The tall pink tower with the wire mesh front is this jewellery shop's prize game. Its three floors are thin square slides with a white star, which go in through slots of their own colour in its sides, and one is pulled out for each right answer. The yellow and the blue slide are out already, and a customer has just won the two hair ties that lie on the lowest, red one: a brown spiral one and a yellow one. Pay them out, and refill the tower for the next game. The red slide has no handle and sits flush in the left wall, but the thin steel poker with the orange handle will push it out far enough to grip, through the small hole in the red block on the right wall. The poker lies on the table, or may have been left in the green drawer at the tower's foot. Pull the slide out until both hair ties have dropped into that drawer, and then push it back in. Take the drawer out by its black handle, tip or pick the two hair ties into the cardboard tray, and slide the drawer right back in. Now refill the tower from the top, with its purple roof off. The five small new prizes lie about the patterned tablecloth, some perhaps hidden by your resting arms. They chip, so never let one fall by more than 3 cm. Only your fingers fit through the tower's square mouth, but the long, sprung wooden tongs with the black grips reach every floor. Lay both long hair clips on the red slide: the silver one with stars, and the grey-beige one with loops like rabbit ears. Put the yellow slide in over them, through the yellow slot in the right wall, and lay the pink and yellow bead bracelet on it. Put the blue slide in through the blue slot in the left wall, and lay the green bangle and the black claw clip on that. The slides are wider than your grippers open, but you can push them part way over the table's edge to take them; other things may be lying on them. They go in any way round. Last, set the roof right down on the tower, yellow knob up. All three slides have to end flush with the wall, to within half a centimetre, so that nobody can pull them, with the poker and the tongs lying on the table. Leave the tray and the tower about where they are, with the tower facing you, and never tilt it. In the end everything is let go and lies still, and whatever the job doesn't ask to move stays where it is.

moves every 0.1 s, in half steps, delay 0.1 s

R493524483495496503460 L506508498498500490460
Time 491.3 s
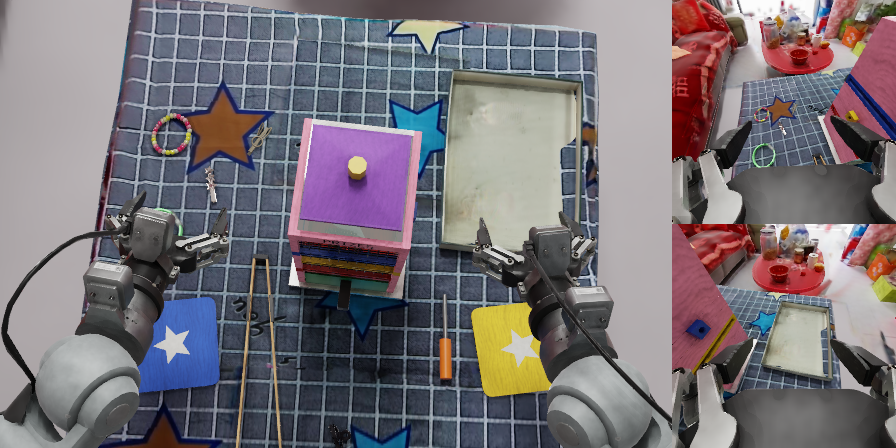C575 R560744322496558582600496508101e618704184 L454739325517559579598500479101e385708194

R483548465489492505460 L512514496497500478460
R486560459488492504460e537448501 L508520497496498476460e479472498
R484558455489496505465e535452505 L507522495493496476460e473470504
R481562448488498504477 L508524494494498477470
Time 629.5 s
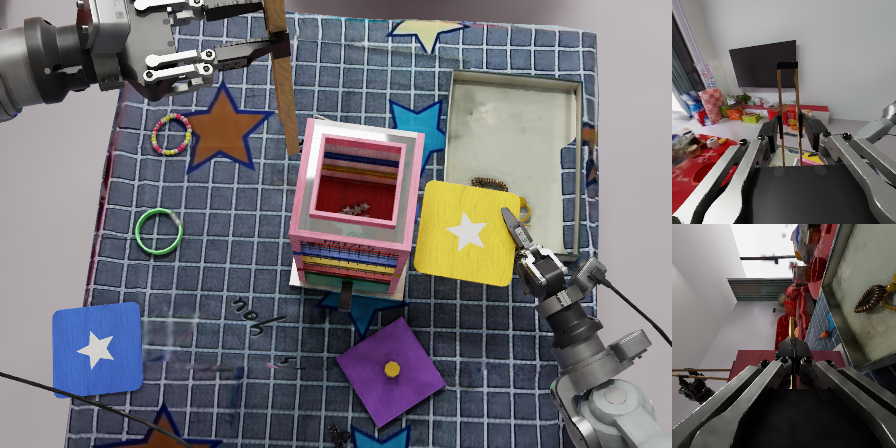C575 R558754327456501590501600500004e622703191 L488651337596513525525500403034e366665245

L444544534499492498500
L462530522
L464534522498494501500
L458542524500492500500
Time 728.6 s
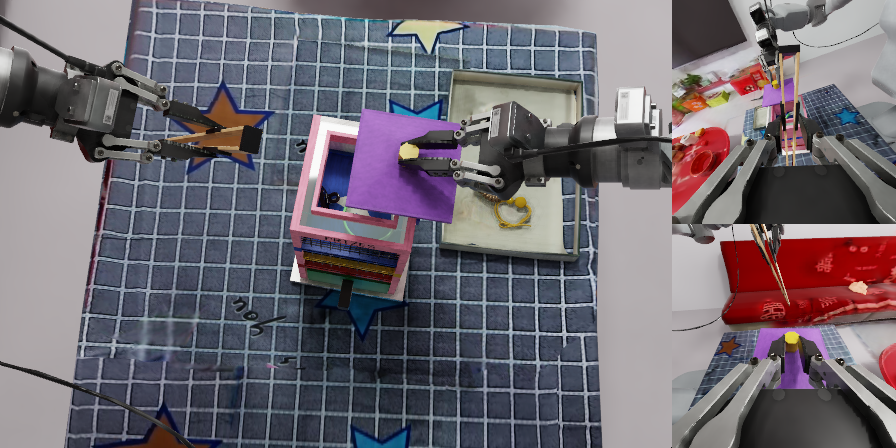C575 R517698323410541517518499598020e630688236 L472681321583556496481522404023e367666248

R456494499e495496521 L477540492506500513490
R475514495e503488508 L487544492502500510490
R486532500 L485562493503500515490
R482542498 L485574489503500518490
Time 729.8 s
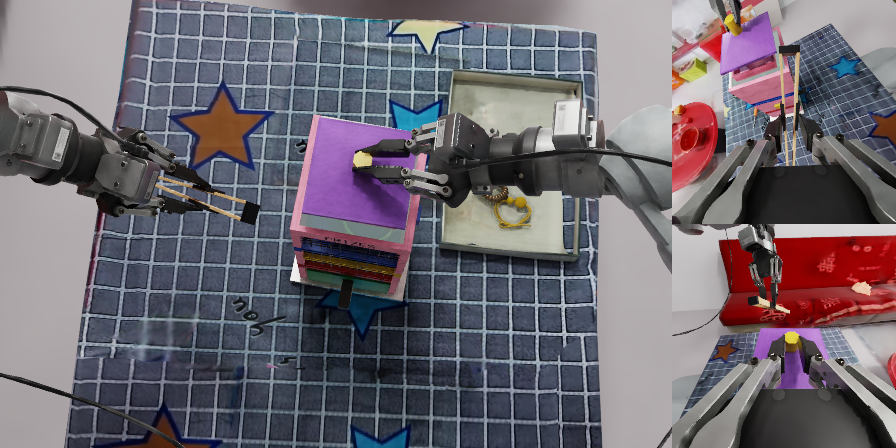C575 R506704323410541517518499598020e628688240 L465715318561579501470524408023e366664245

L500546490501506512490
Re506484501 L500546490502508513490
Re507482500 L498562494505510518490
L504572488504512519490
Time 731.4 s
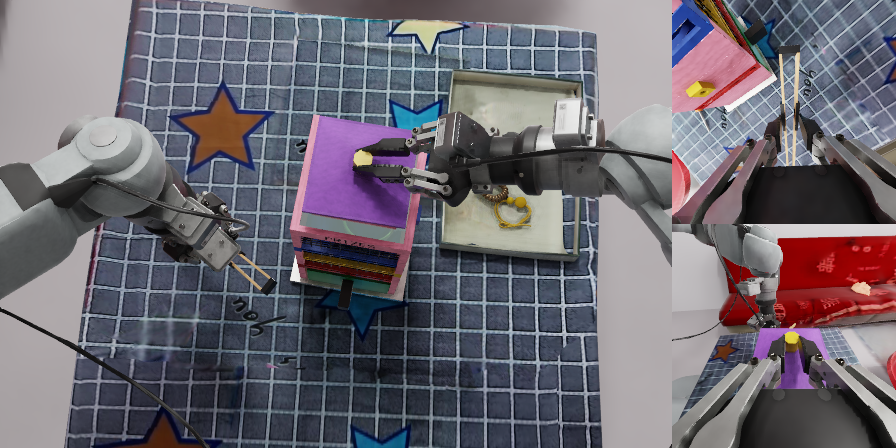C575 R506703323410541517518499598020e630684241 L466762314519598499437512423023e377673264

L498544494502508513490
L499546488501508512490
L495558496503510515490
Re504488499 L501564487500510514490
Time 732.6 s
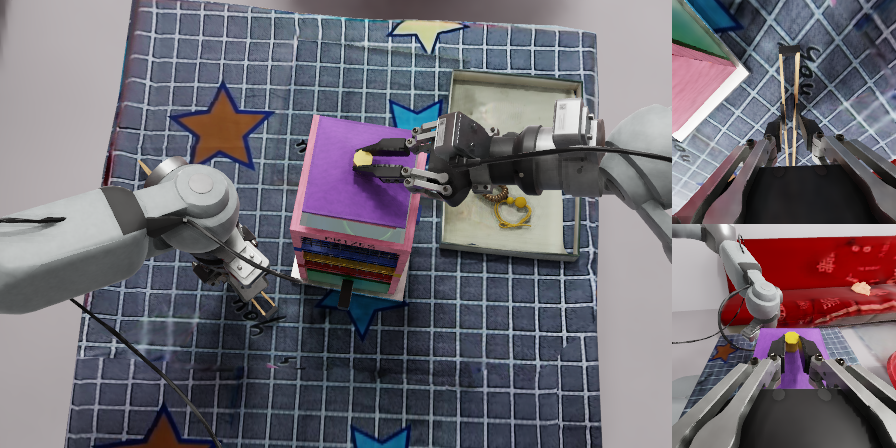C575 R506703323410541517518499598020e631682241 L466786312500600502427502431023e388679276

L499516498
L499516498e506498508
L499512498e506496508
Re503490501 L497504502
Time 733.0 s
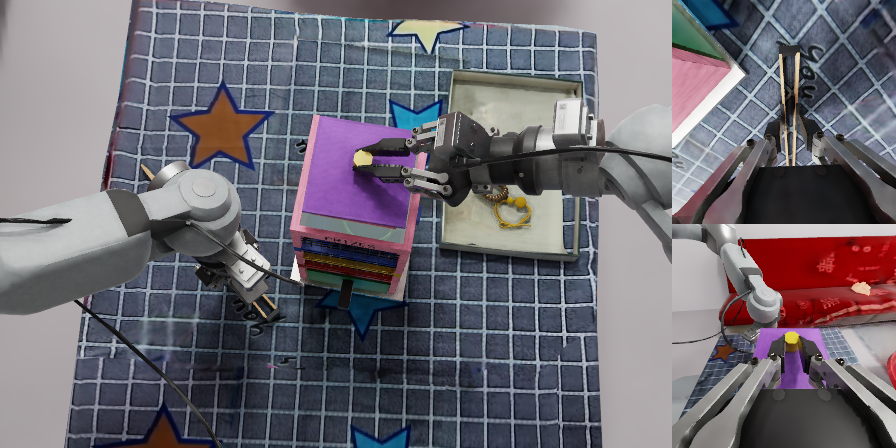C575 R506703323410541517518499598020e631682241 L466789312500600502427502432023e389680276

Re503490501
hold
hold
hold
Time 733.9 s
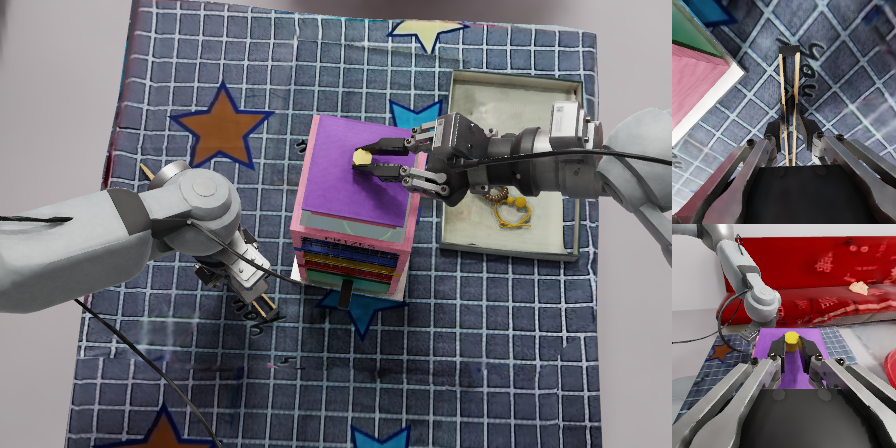C575 R506705324411541519519497598020e631681241 L466789312500600502427501432023e389679277

R498514497
R498514497
R499516498
R499514498
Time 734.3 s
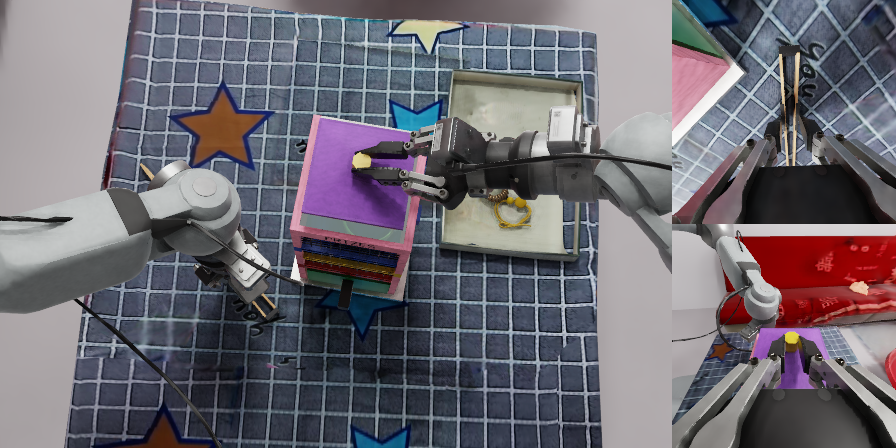C575 R506707323411541519519497598020e631682241 L466789312500600502427501432023e389679277

R499508498
R498506497
R498506497
R498506497
R498506497
R498506497
R498506497
R498506497
R499506498
R499506498
R498504497
R498504497
R498506497
R498506497497500499526 L500500500501502502534
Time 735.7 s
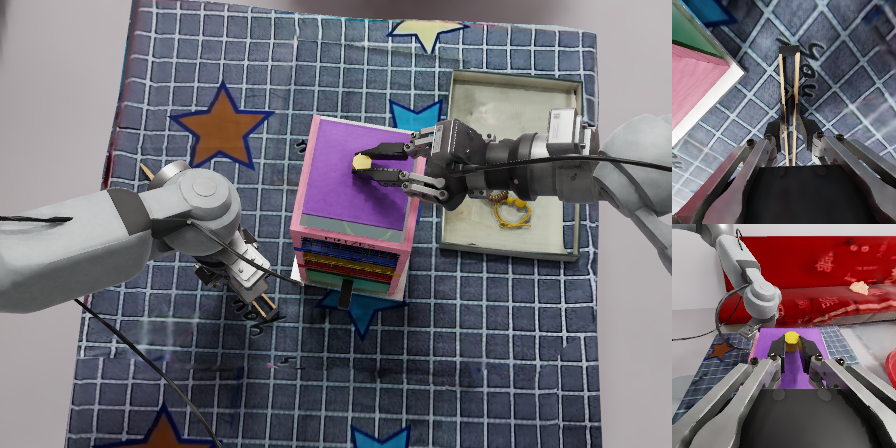C575 R506707323411541519519497598020e631682241 L466789312500600502427501432023e389679277

R499506498497500499526 L500500500501502502534
R496504498500500500522 L501500497500500500528
R499502498500500500507 L502500499500500500509
hold
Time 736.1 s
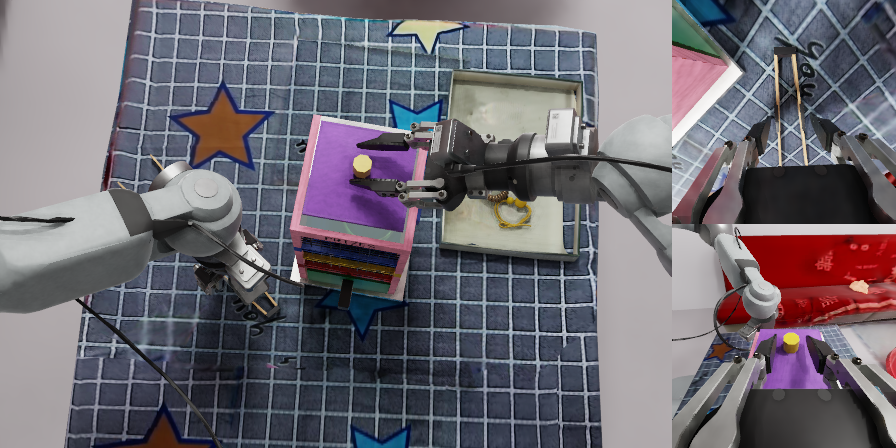C575 R506708324411541519520498598044e631682241 L466790312500600502427501432055e389679277

R498500497
R498500497
hold
R498498497
R498496497
R498496497 L500470500
R499496498 L500440500
R499496498 L496428508
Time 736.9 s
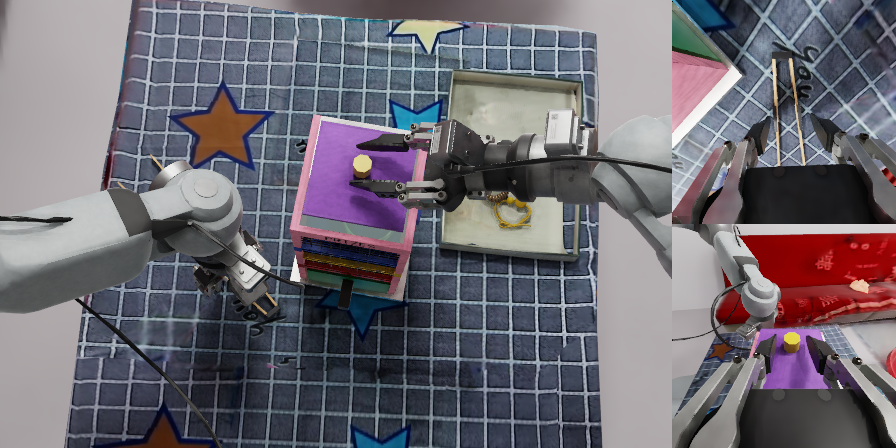C575 R506708323411541519520498598044e631682241 L466784311499600501426500432055e388677277

R499496498 L490436507
R499496498 L488450504
R499496498 L488460504
R499496498 L487468502e488466496
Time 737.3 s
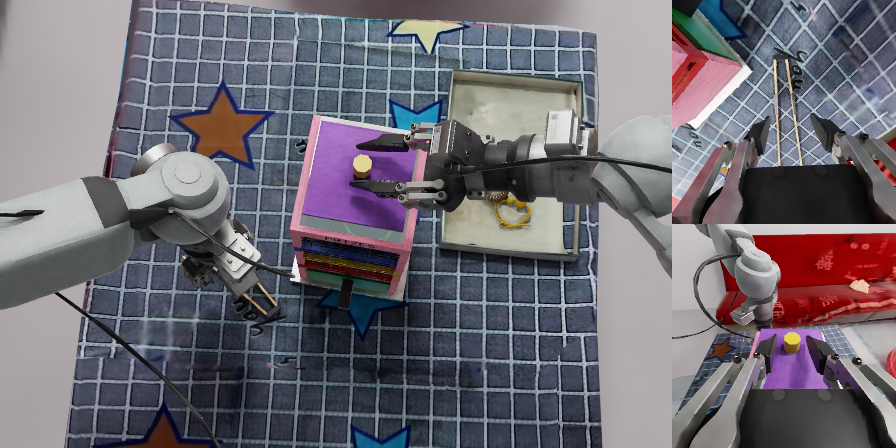C575 R506708323411541519520498598044e631682241 L463774312499600502427501432055e385672275

L488474504e490466500
L488480504
L491484501
L492486498
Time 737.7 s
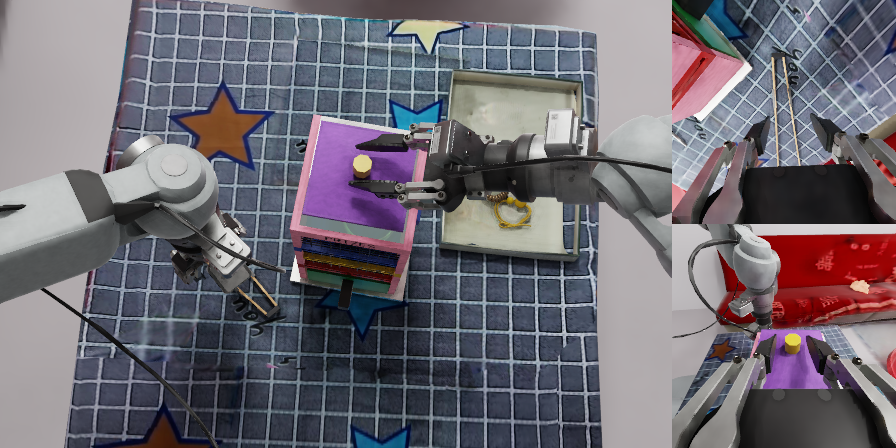C575 R506708323411541518519498598044e631682241 L462770312499600502427501432055e383667275

L493486500
L492486503e496476501
L494486502e497472502
L493492505
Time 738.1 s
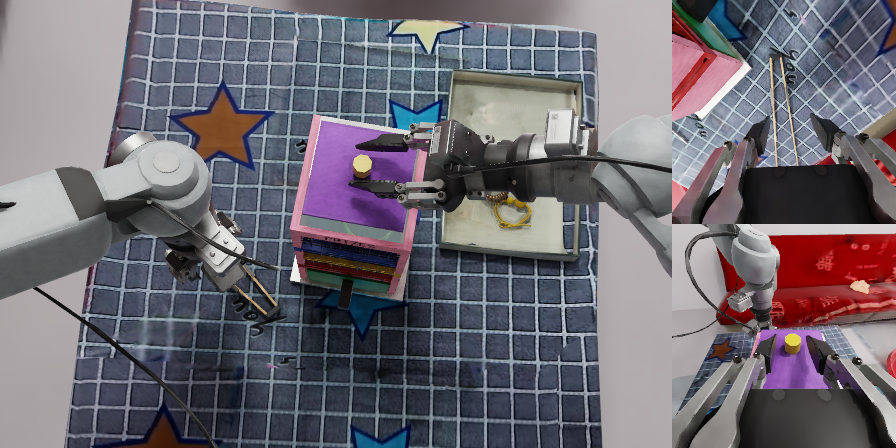C575 R506708323411541518519498598044e631682241 L460768312500600502427501432055e382665274

hold
hold
hold
R524482496
R548462491
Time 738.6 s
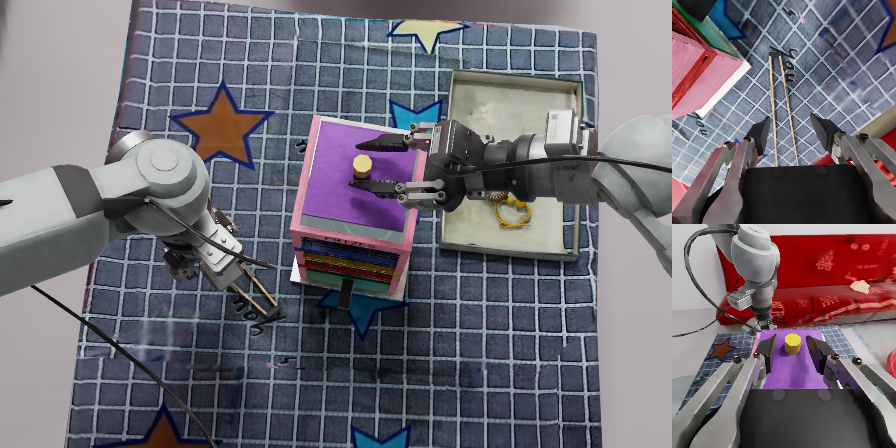C575 R507707322410541518519499598044e632680239 L460767312499600502426501432055e382663274

R567450495
R569448491
R578446490
R585442489
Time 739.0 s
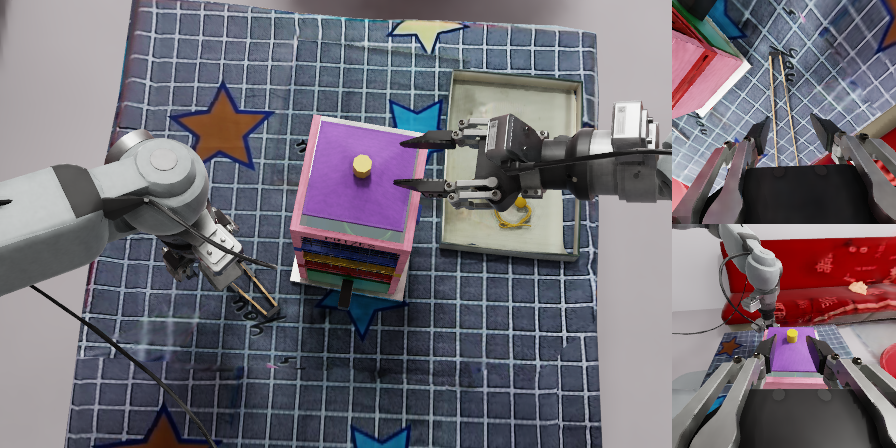C575 R521696319410541517518499598044e636673232 L460767312499600502426501432055e382663274

R556466500
R519490506
hold
hold
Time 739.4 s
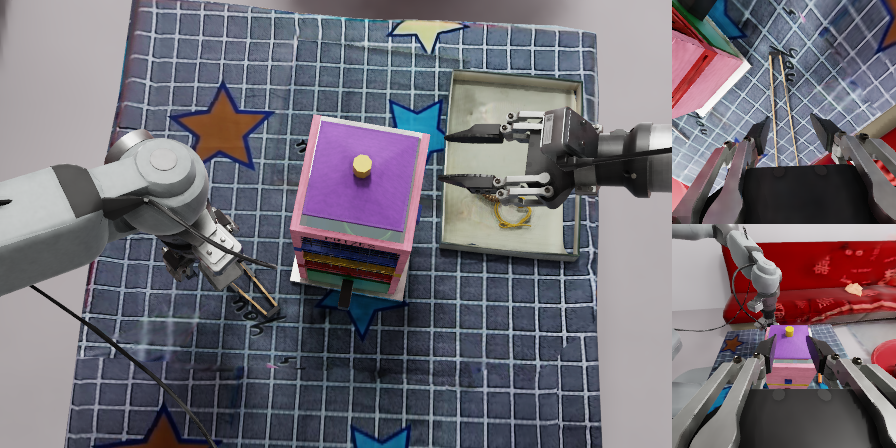C575 R528691319411541518519498598044e638668227 L460767312499600502426501432055e382663274

hold
hold
hold
hold
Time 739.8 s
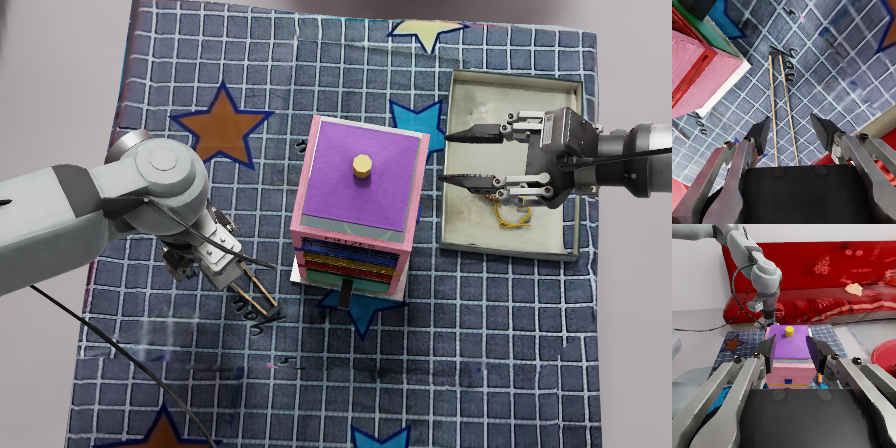C575 R528691319411541518519498598044e638669227 L460767312499600502426501432055e382663274

hold
hold
hold
hold
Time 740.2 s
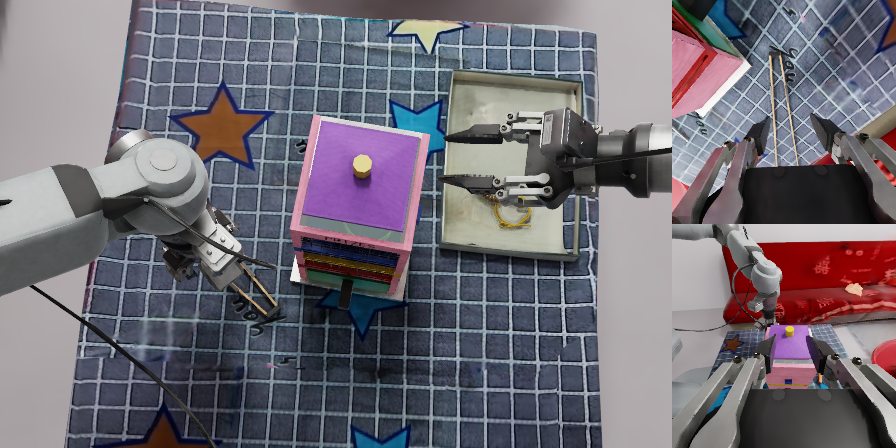C575 R528691319411541518519498598044e638669227 L460767312499600502426501432055e382663274

hold
hold
hold
hold
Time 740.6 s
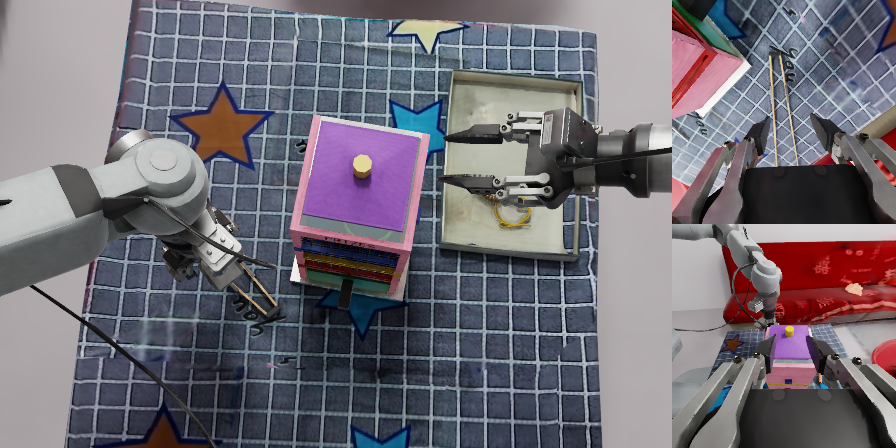C575 R528691319411541518519498598044e638669227 L460767312499600502426501432055e382663274

done
